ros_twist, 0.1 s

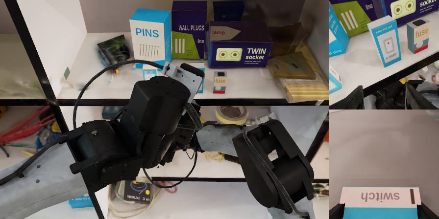R 441 107 20, 18 76 -62, 97 -25 -3, 62. L 320 8 349, 91 -26 -33, -34 -92 -19, 42. Camera -80 1 728, 70 7 -71, 7 -100 -3

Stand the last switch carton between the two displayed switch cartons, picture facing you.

right_twist: {linear: {x: -0.107, y: -0.027, z: 0.030}, angular: {x: 0.08, y: 0.37, z: 0.13}}
right_gripper: {position: 0.020}
left_twist: {linear: {x: -0.051, y: 0.079, z: -0.140}, angular: {x: 0.53, y: -0.23, z: -0.83}}
left_gripper: {position: 0.042}
